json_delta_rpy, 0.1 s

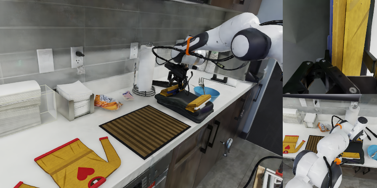R 659 -412 92, 19 -3 -98, 97 -17 19, 62. Camera 181 638 538, 52 -75 -41, -79 -60 11

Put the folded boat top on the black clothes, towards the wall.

{"arm": {"rotation": {"roll": -0.1, "pitch": -0.2, "yaw": -0.1}, "grip": 0.78}}
